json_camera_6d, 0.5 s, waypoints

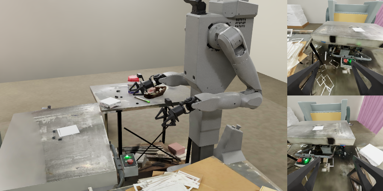R -77 -26 2231, -89 43 -16, -31 -31 90, 90. L 94 147 1798, -86 48 -16, -35 -34 87, 89. Base. Camera 932, 0 -94 -34
{"right": {"position": [-0.077, -0.026, 2.231], "rotation": [-0.341, -0.846, -0.409, -0.309, -0.310, 0.899], "gripper": 0.090}, "left": {"position": [0.094, 0.147, 1.798], "rotation": [-0.361, -0.811, -0.461, -0.352, -0.339, 0.873], "gripper": 0.089}, "base": [0.000, 0.000, 0.000]}

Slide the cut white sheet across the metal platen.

{"right": {"position": [-0.077, -0.026, 2.231], "rotation": [-0.341, -0.846, -0.409, -0.309, -0.310, 0.899], "gripper": 0.089}, "left": {"position": [0.094, 0.147, 1.798], "rotation": [-0.361, -0.811, -0.461, -0.352, -0.339, 0.873], "gripper": 0.089}, "base": [0.025, -0.001, 0.001]}
